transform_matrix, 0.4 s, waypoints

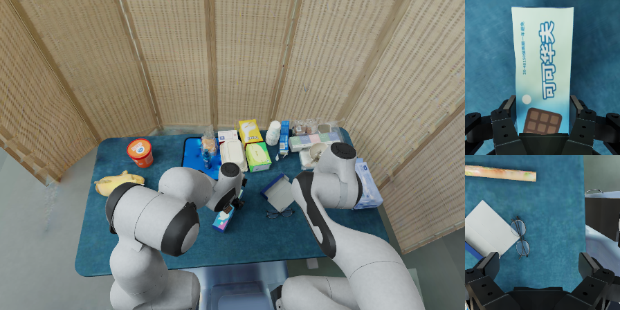R 325 -260 295, -2 0 -100, -100 1 2, 85. L 385 43 68, -1 -1 -100, -40 -92 1, 53. Camera -84 47 1225, 54 -1 -84, 3 -100 3
right matrix: -0.008 -1.000 -0.021 0.325 -1.000 0.008 0.002 -0.260 -0.002 0.021 -1.000 0.295; gripper: 0.085
left matrix: 0.916 -0.401 -0.006 0.385 -0.401 -0.916 -0.009 0.043 -0.002 0.011 -1.000 0.068; gripper: 0.053

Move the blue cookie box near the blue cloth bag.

left matrix: 0.752 -0.659 -0.003 0.409 -0.659 -0.752 0.000 0.043 -0.002 0.002 -1.000 0.078
